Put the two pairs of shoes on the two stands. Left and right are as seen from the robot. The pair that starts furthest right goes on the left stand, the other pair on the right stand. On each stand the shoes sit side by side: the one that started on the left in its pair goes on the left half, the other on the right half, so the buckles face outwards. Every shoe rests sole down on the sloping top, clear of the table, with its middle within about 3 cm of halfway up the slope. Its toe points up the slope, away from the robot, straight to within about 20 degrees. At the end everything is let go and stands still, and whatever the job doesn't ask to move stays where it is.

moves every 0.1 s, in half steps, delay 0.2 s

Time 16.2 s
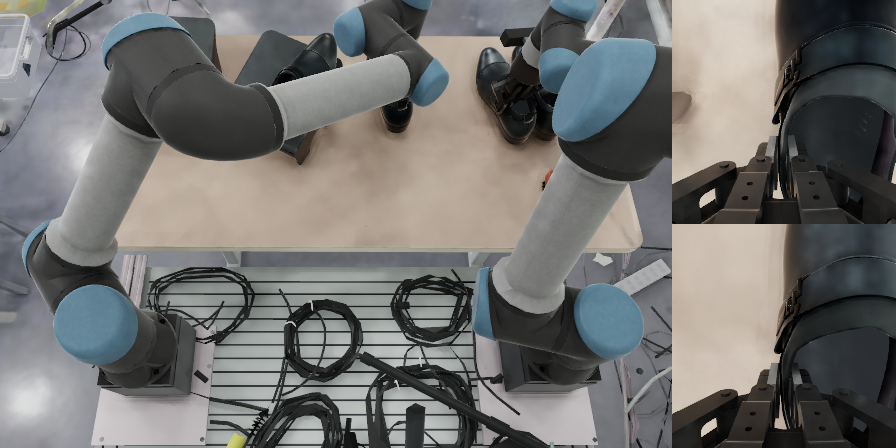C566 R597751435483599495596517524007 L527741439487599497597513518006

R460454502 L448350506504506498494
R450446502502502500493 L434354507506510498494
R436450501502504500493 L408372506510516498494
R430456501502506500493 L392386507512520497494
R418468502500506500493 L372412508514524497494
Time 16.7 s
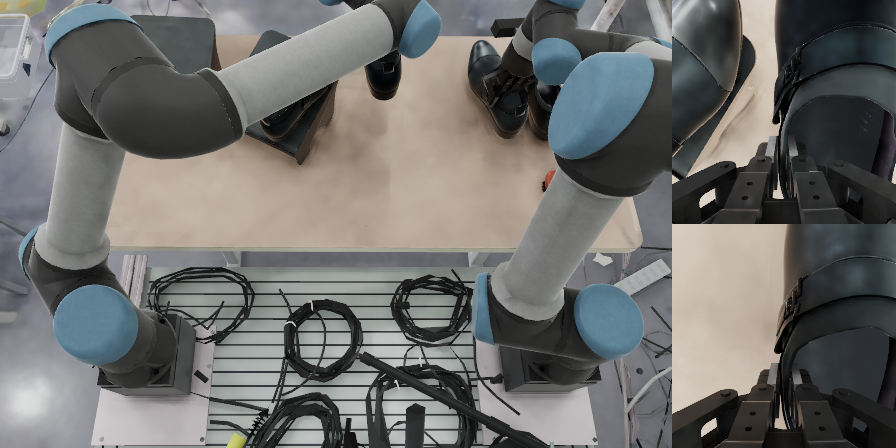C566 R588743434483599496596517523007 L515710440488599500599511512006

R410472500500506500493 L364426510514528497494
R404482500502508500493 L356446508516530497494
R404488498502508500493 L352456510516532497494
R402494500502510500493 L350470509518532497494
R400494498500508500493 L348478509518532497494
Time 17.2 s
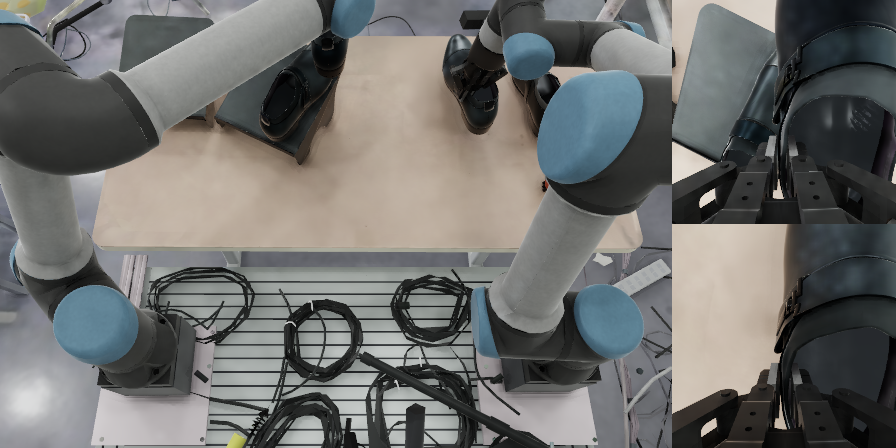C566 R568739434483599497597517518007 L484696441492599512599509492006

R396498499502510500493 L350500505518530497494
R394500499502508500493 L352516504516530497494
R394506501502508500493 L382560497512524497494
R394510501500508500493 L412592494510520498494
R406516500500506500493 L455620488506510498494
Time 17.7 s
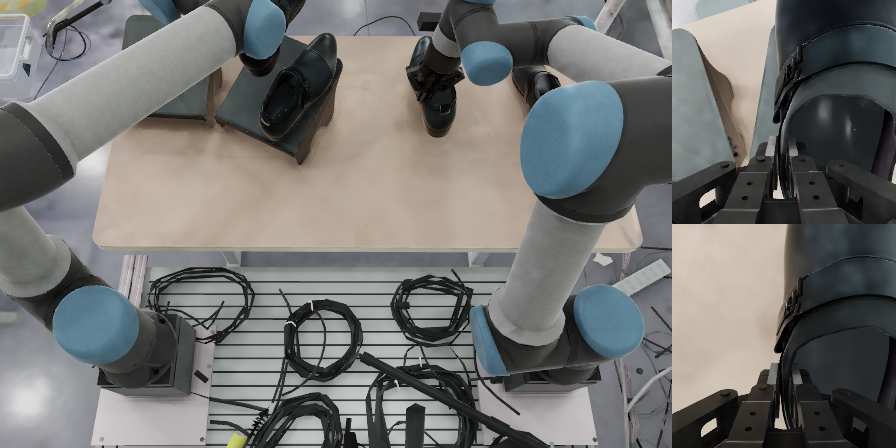C566 R545740433483599498598517511007 L452699442499597524595509469006

R418518500 L477624487504506498494
R440518501 L495600488
R454518502 L496574492
R476510503 L498532496
R488502503 L500512498
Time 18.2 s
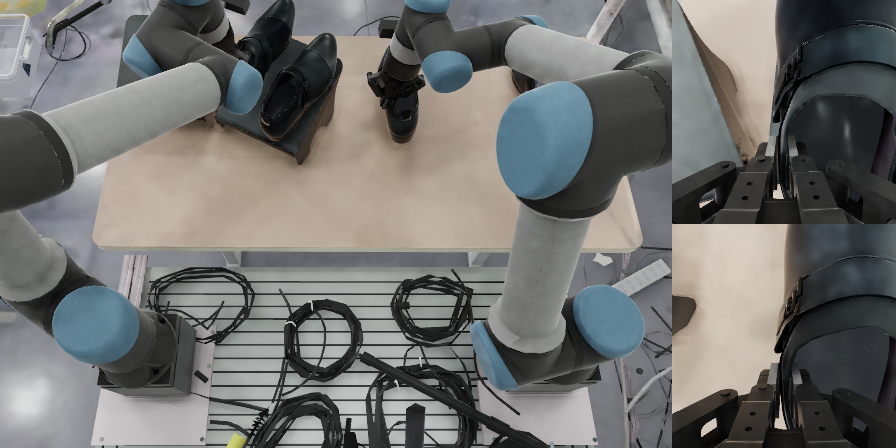C566 R529745432483599498598517509007 L445724440501596527593509465006

R498494504
R498494504
R498494504
R498494502
R498496502
R498496502
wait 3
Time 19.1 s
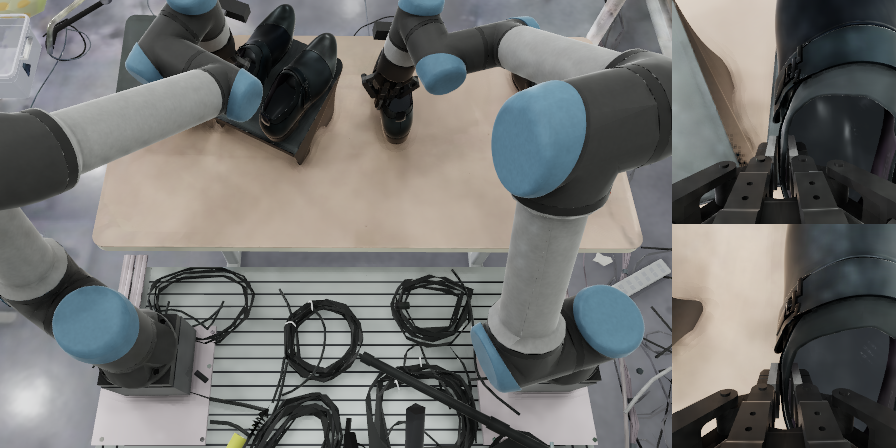C566 R527745432483599498598517509007 L445726439501596527593509465006

hold
R500512500 L500512500
R500524500 L500526498
R500532498 L498534496
R500532498 L498534496
R502528496 L498530496
R502524498 L498526496
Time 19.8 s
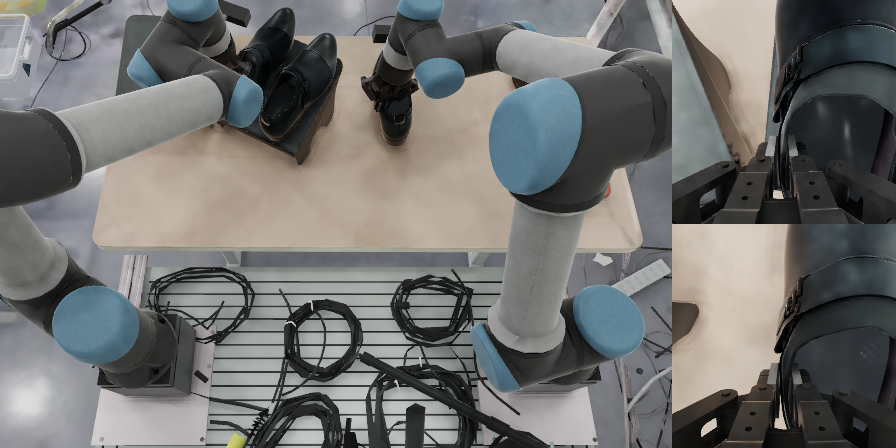C566 R527749433483599499598517509007 L445729439502596527593508465006

R502516496 L498520496
R502514498 L498516498
R502512498500502500526 L498514498500500502527
R502512498500502500526 L498512498500500502527
R502510496500500500526 L498510498500500502527
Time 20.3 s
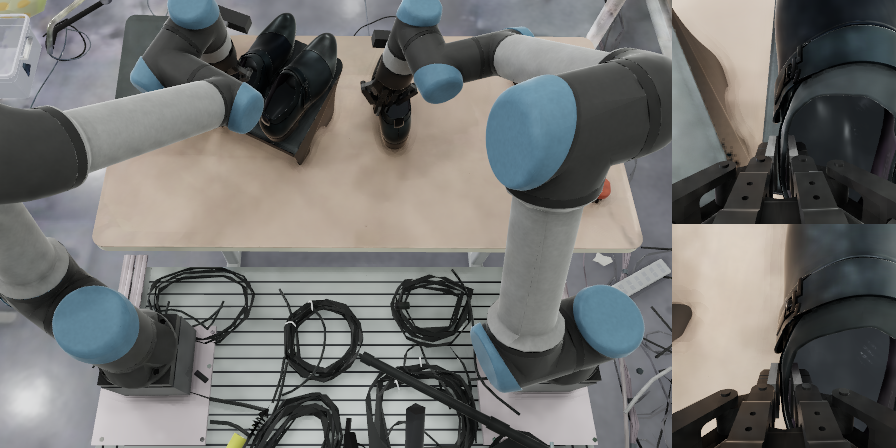C566 R527751433483599499598517509007 L445732439502596527593508465006

R502508496498500500513 L496508498498500502515
R502508496 L496510498
R502508496 L496508498
R502508498 L498504500
R502506498
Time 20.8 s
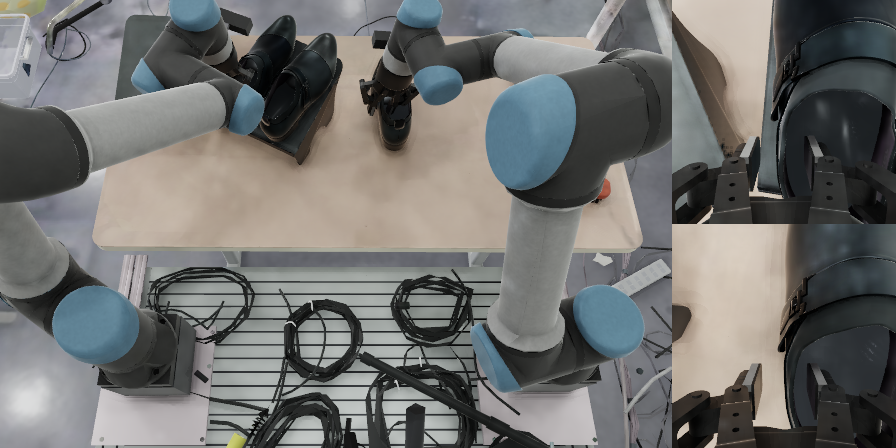C566 R527752433483599499598517508032 L445733438501596527593509465032

hold
hold
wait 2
R504476500 L498476494
R508452500 L497452486
R522408503 L509408476498498498500
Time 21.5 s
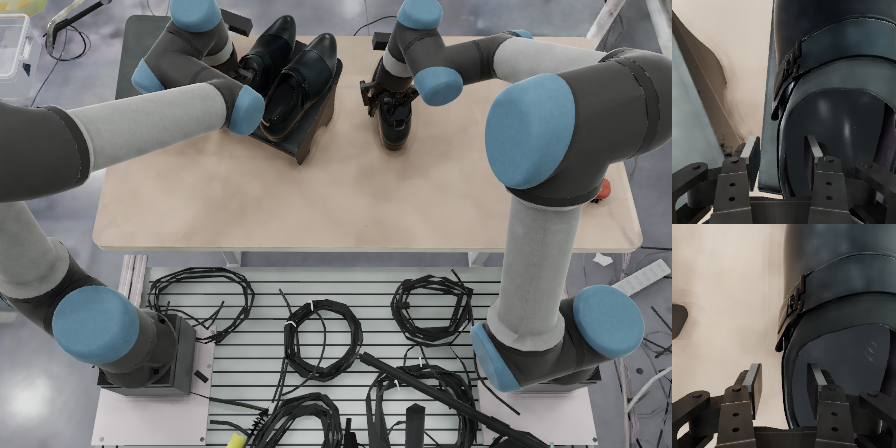C566 R528752432483599498598517508032 L445733438501596527593509465032

R534382505 L523382469498496496500
R577386511502498498500 L573388477494488494500
R611408513502496496500 L617414483490484492500
R641442516502496494500 L654450495486480491500
R647456514502498494500 L658468497485482489500
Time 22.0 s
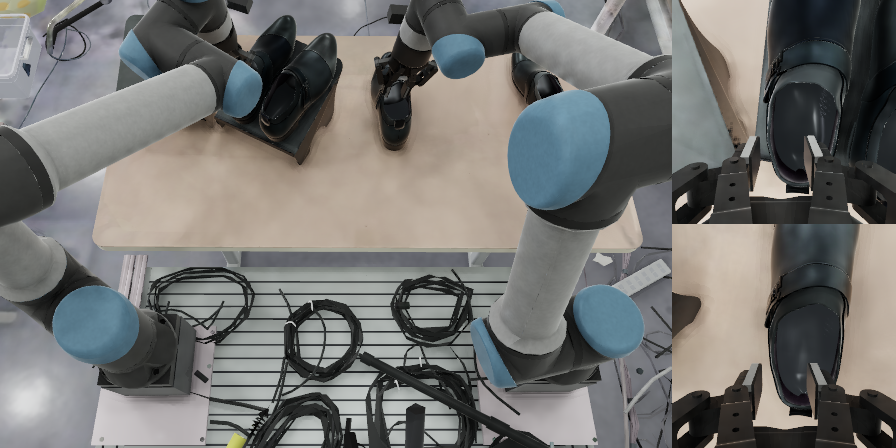C566 R540731433484599498598516509032 L455713433501597523595506470032

R651474511502498494500 L660486503485480489500
R653480511502498494500 L662490503483480489500
R653486511502496494500 L662496503484480491500
R653488511502498494500 L662496503484480491500
R653492511502498494500 L660504501486482491500
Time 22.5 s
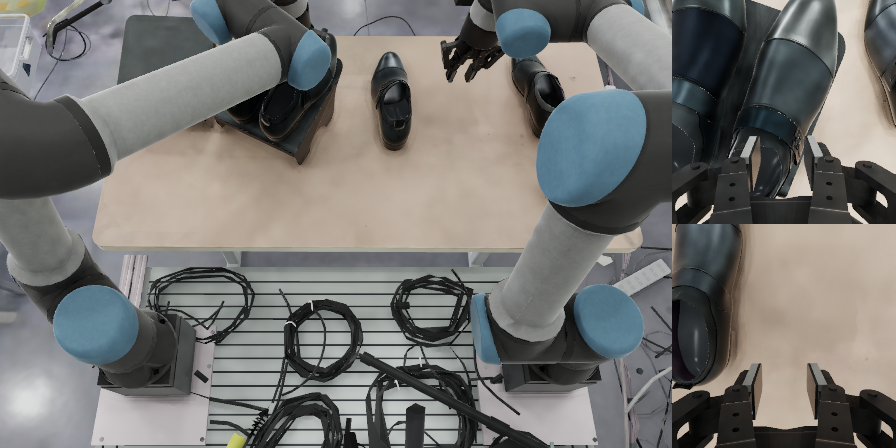C566 R574725436489599499599511511032 L490709434505599512599497486032

R653496511502498494500 L660512501485482489500
R645510510500498494500 L656532499486484491500
R637522510 L652546499488486493500
R602530508500498498500 L630576496492490494500
R574530505 L612594495494494496500
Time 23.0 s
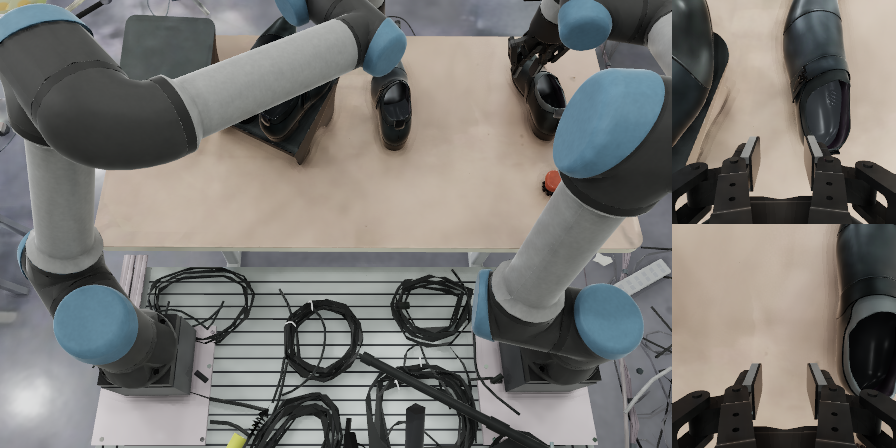C566 R608727439493600499599507512032 L525714435510599503600490500032

R532518501 L578586493
R514508499 L560562493
L530528495
L518510497
L508496498
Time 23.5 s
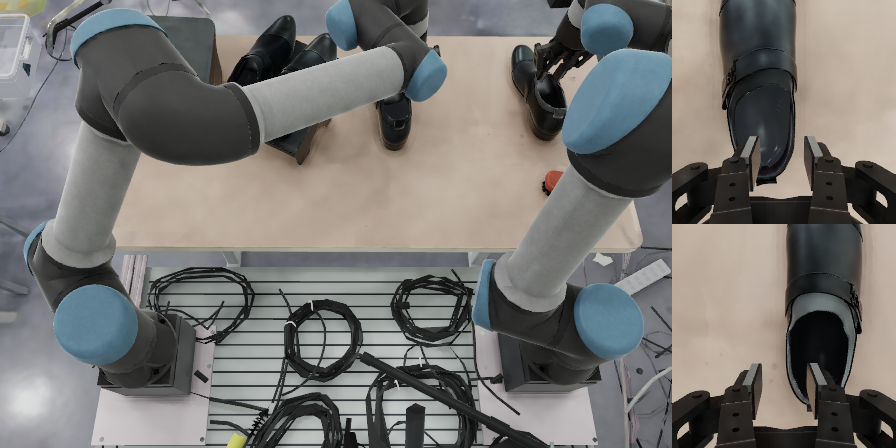C566 R617730440493600499599507513032 L541731435510599501599490503032

L506496496
L506496496
L504498498
L502496498
L502498498
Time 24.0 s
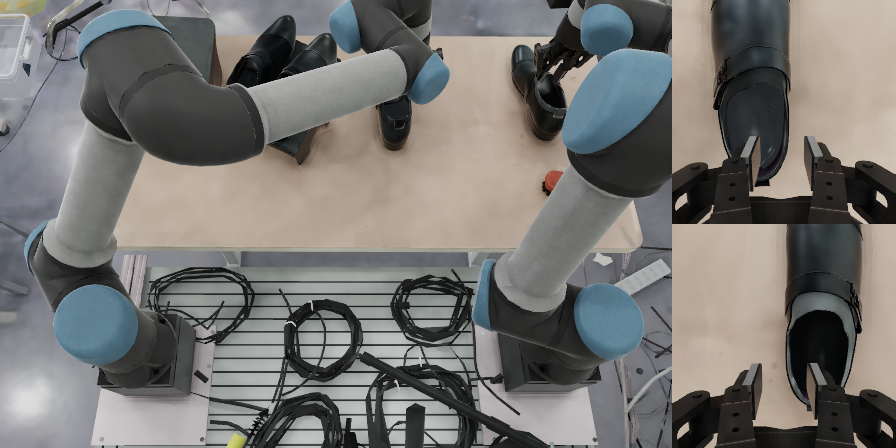C566 R617730440493600499599507513032 L542730435511599500599489503032

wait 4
R500522504 L502522502
R500544506500502500500 L506544504
R498582504 L510582504500502500500
R494602502 L512602501
R494596500 L510598500
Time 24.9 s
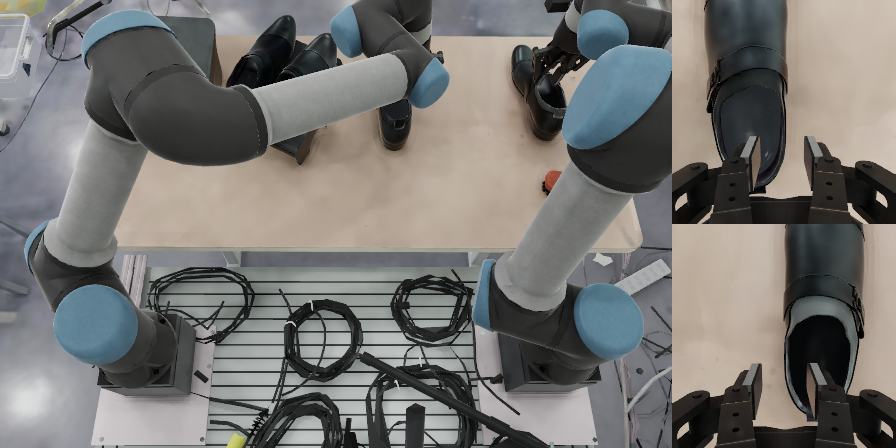C566 R617737441494600500599506513032 L543736435512599500599488503032

R496574500 L506576500
R498542498 L502546498
R498528498 L500532498
R498514500500502500468 L500518498500500500468
R498512500500502500468 L500516498500500500468
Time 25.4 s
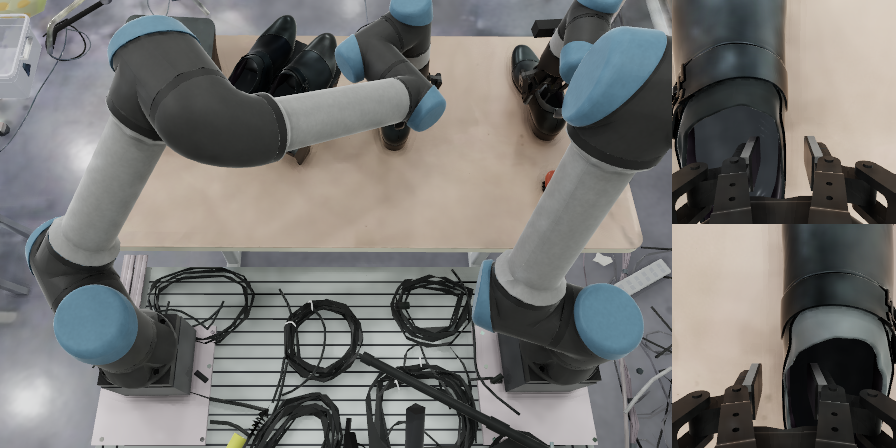C566 R616751441494600500599506513032 L545751435512599500599488502032

R498508500500500500471 L498512498500500500469
R500506498498500500486 L498510498498500502484
R500504498498500500494 L498508498498500502495
R500504498498500500494 L498508498498500502495
R500506498498500500494 L496508498500500500495
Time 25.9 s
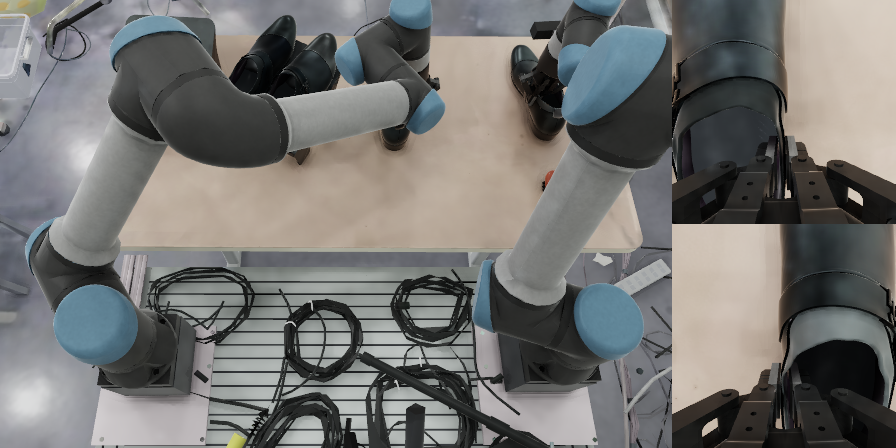C566 R616752441494600500599506512006 L545752435512599500599488502005

R500504498 L498506498
L496506498
L496506500
L496506500
L498506498
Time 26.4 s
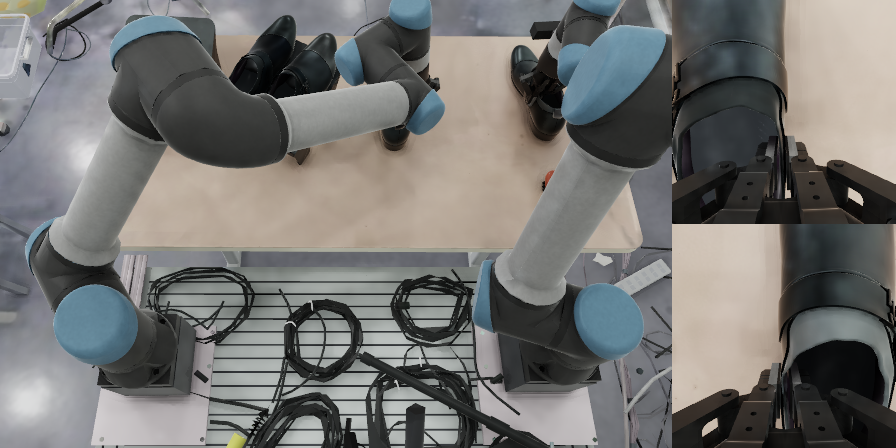C566 R616752441494600500599506512006 L545752435513599501599487502005

L496508498
L496508500
L496506500
L496506498
L496506498
L496506500
R496500498 L490484500
R494496498 L482462501
R486486499 L468420501
R478480497 L460388504
R466464499 L454362506
R458456500 L454354508
R442448501 L450348508
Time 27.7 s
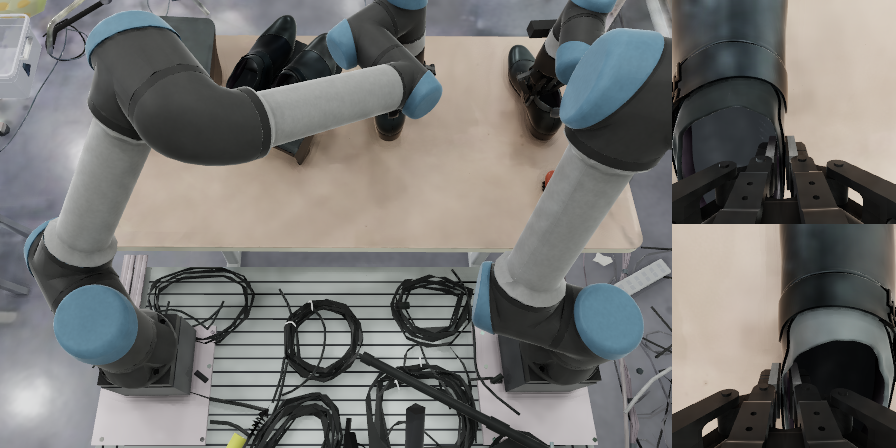C566 R613750440494600498599506512006 L539735435511599500599489502005

R432448499502502500494 L448348508502500500495
R414454498502504500494 L436354509504502500495
R406462498502506500494 L426360511
R396474497502506500494 L401380516508502498495
R394478499502506500494 L385394519508500498495
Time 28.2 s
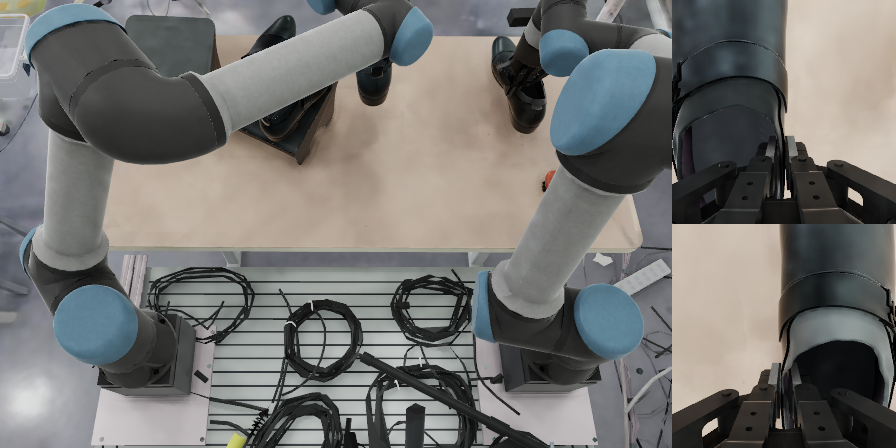C566 R596741439494600498599506510006 L526704436511599500599489501005

R388486497502506500494 L365426520510500500495
R386488497502506500494 L357446522510500502495
R384494495502508500494 L347478523512502501495
R382494497502508500494 L345492523512502499495
R380496497502508500494 L345504523512502499495
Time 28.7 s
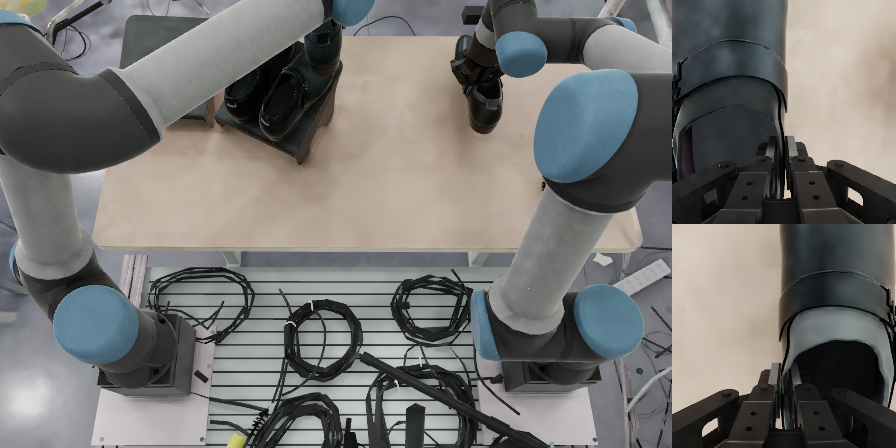C566 R571739437494600499600506505006 L498689440512599506599488500005

R376498497500506500494 L347506523512502499495
R376504497500506500494 L347508523514502501495
R374506498500506502494 L345508521514502501495
R380516497502506502494 L345510521512500501495
R386522497 L345510521512502501495
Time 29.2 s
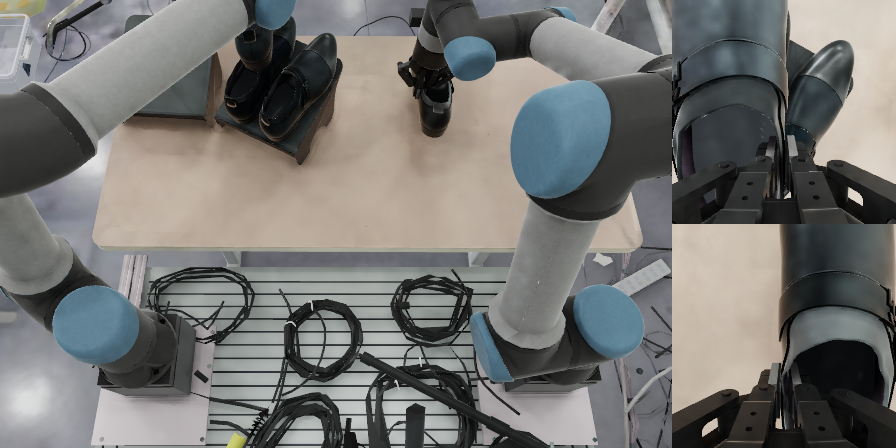C566 R543740435494600499600506500006 L464692444513598514599487497005

R414524500 L349516521512502499495
R438520501 L351522517512502499495
R470510503 L354536514510500500495
R486502505 L358544510508500502495
R498494506 L370566508506502500495
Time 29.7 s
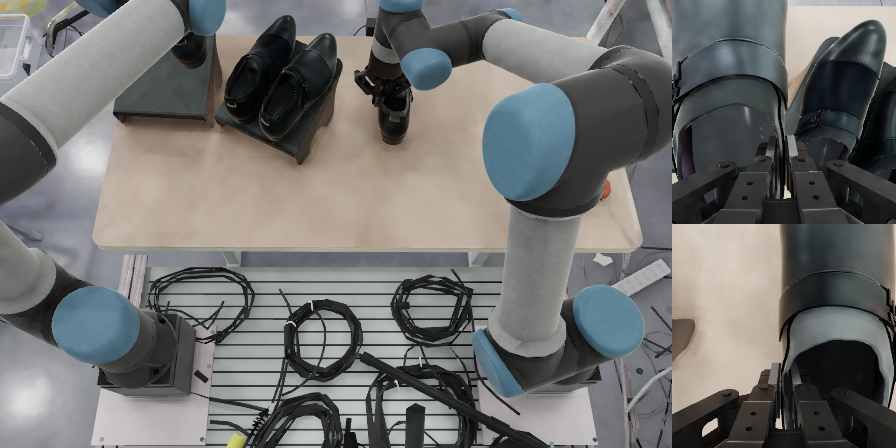C566 R524745434494600500600506499006 L431698448513597522599488495005

R500494506 L378580503
R500498502 L396598499
L408600496
L434584495
L450562496502500500495
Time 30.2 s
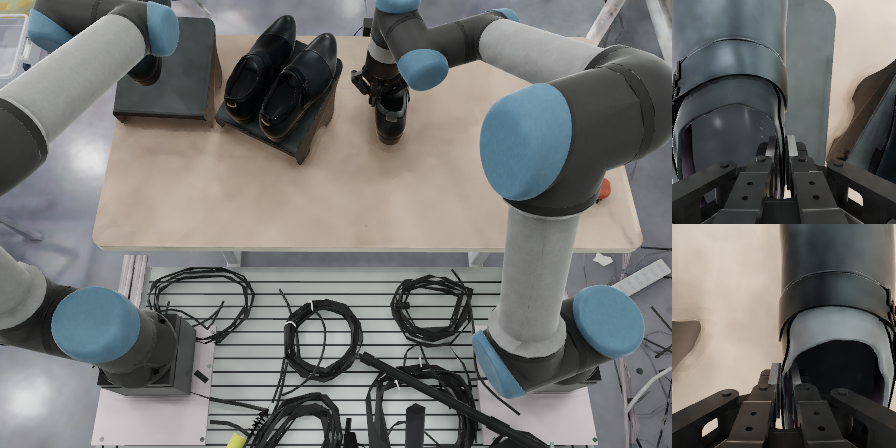C566 R524745434493600500600507499006 L405716448514596524599487494005

L474528499
L488512501
hold
hold
hold
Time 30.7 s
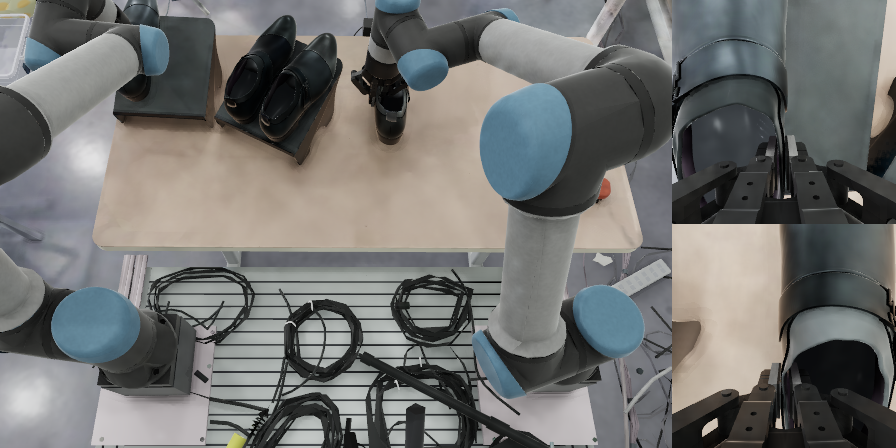C566 R524745434493600500600507499006 L399724448514596525599487493005

R500510500 L498512498
R500522500 L498526498
R500532500 L498534496
R500532498 L498532496
R502528498 L498524496
R502522498 L498520498
R502516498 L498512498
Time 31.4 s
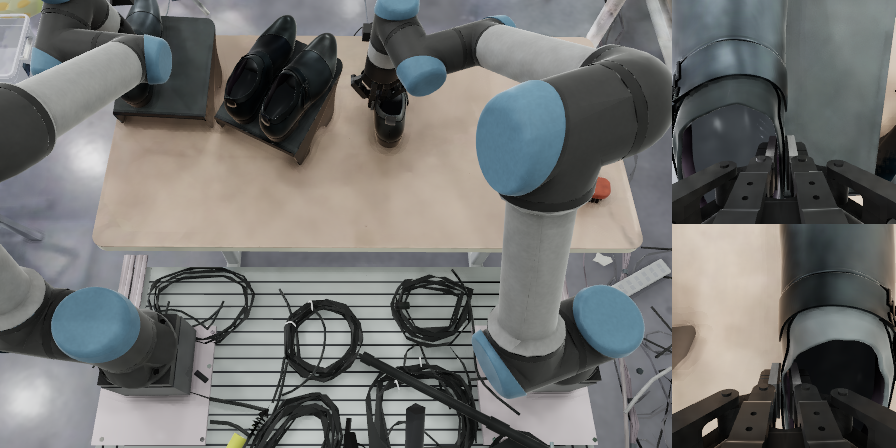C566 R524750435493600501600507499006 L399730447514596525599487493005

R500512496 L498510498
R500512496498500498527 L498506498500500500527
R500510496498500498527 L498506498500500500527
R502508498498500500526 L498506498500500502527
R500506498500500500514 L498504498498500502516
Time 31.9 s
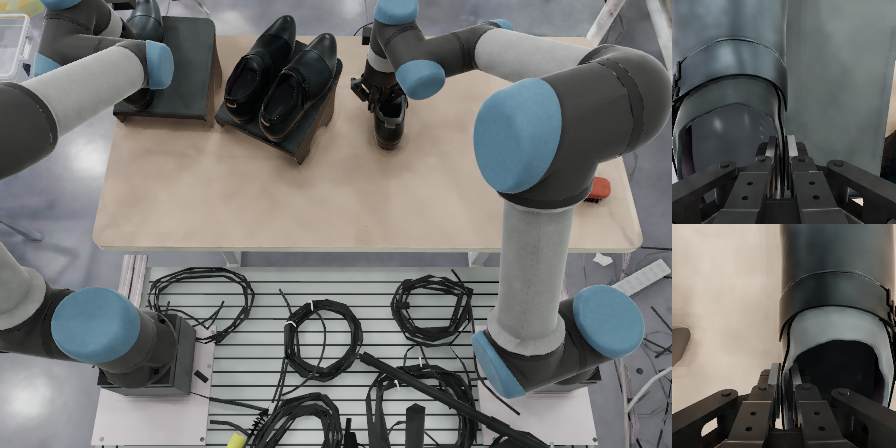C566 R524752435494600500600506499018 L399731447514596525599487493016

R500506498 L498504498
R500506496
R502506496
R500504496
hold
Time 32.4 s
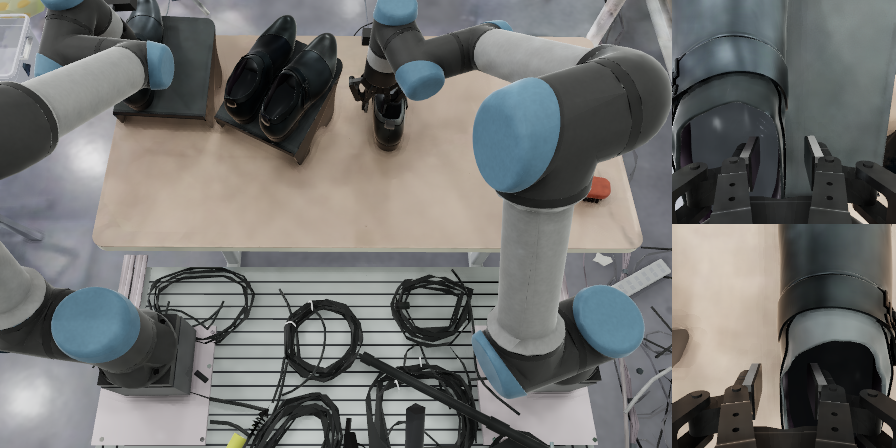C566 R524752435494600501600506499032 L399732447514596525599488493032

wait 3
R502478500 L496476494
R504456500 L493454488
R512410499 L499408478
R518382501 L505382472500500498500
R554372498 L557388471496502496500
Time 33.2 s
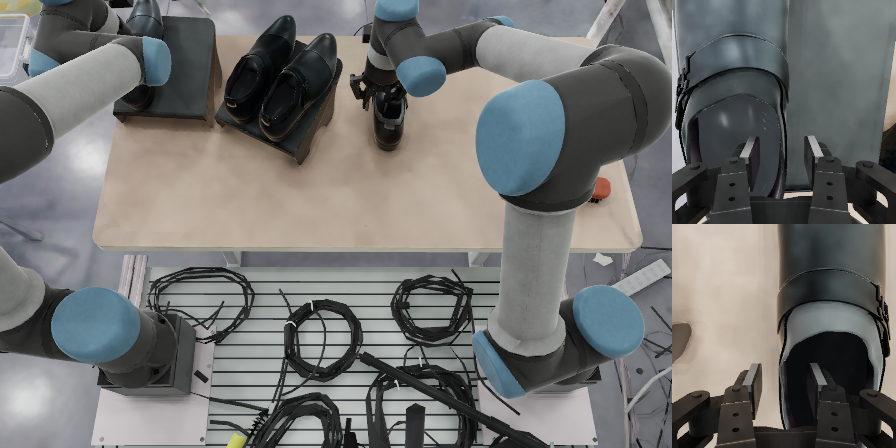C566 R525746434494600500600506499032 L398726445513596524599488494032

R584386496 L605416475494502496500
R618408491502500500540 L649452483492504494500
R626422488500500500540 L654468487492502494500
R636436486500500500540 L658486491492504494500
R638442486500500502538 L658492491492504496500
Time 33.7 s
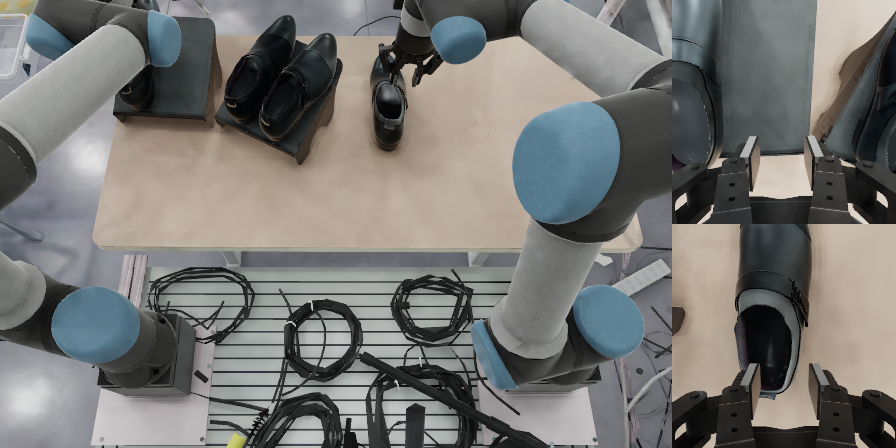C566 R544723432494600500600506499047 L420709440516597518599485493032

R640446486502500502526 L658496493492504496500
R639448484502500500513 L658496493490502496500
R639450484 L658496493490502494500
R641450484 L658496491490504494500
R641450484 L658496491490504494500
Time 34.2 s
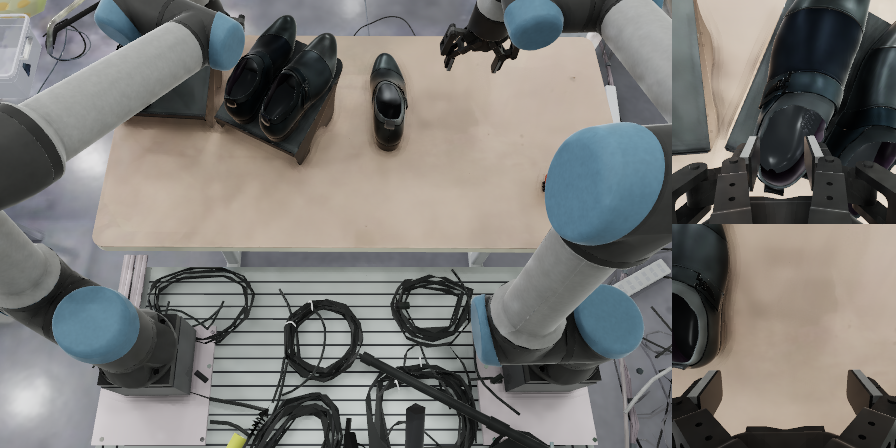C566 R576711429494600500600506498084 L455709438518598511598483492032

R641450484 L660496491490504494500
R633452484 L660502491490502494500
R629452484 L660506489490502494500
R600460490 L658516489492502494500
R574470493 L656522487492504494500
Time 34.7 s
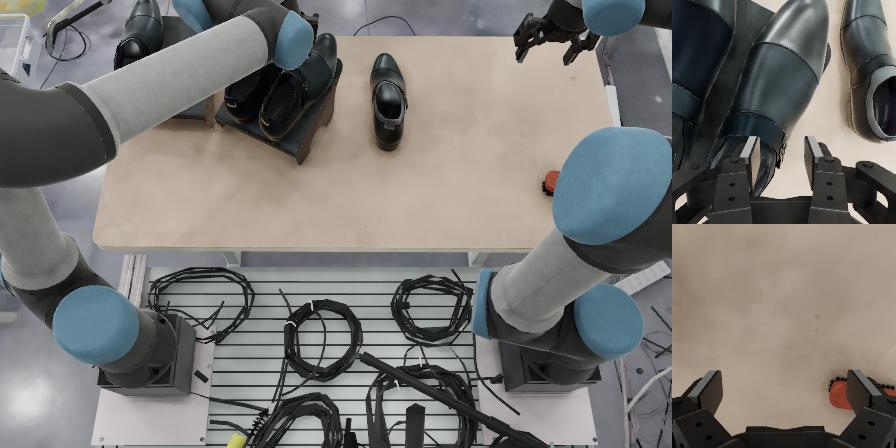C566 R607701425494600500600506498084 L490710436521598503597479491032

R534482499 L650542487494504496500
R516488499 L646554486494502496500
R502492502 L632572486
R502492500 L622580487
R500492500 L592568488
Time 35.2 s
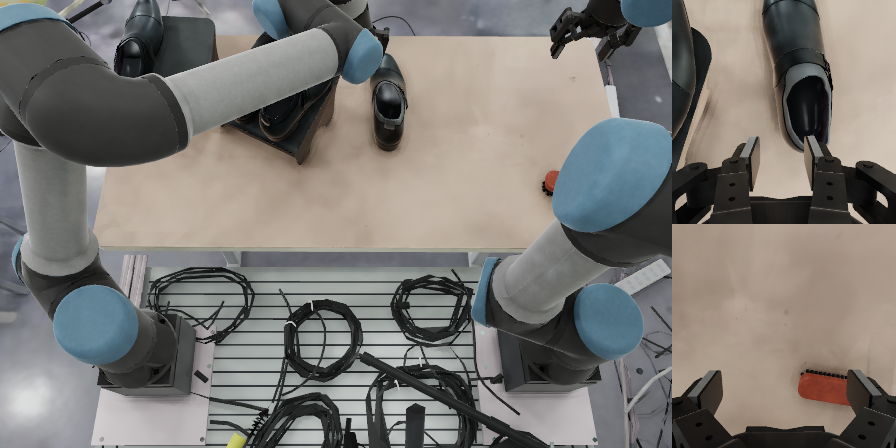C566 R616699424494600500600506498084 L523720434523597499597477490032

R500494500 L568550491
L534520497
L516506499
L504496502
L504498500
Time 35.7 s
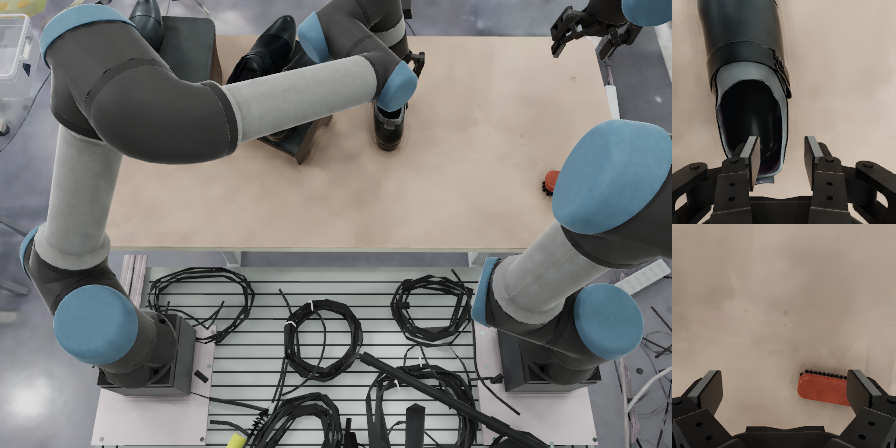C566 R616698424494600500600506499084 L536731432524597498597476490032

L504498500
L502496500
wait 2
L506520502
L510542502
L518578499
L522598497
L522594497
L516574497
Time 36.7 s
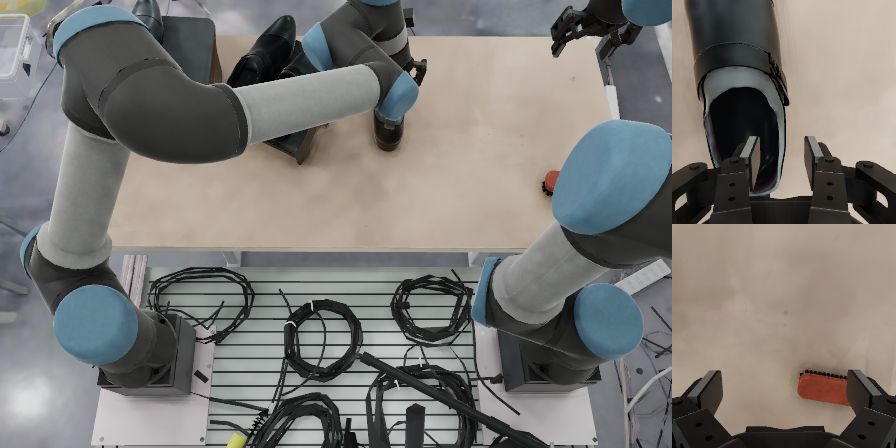C566 R616698424494600500600506499084 L539741433525597498596475490032

L508544498
L502530496
L500516498498500502468
L500514498498500502468
L500510498498500502469
